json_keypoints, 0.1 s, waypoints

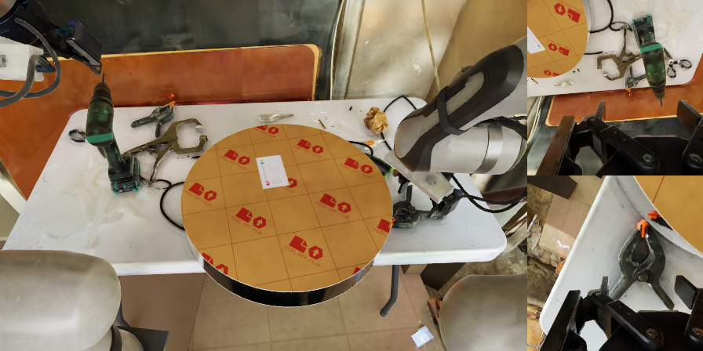R 394 -307 55, -1 0 -100, 78 62 -1, 83. L 354 361 396, 50 0 -87, -2 100 -1, 88. Camera -116 -4 694, 66 7 -75, 10 -100 -1
{"right": {"points": [395.0, -307.2, 174.6, 353.4, -339.1, 55.0, 434.0, -275.4, 54.1]}, "left": {"points": [294.7, 360.7, 500.2, 353.4, 414.6, 395.5, 355.3, 306.6, 396.7]}}

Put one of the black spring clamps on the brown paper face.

{"right": {"points": [400.5, -305.7, 167.2, 359.3, -337.4, 47.4, 441.3, -274.9, 47.0]}}
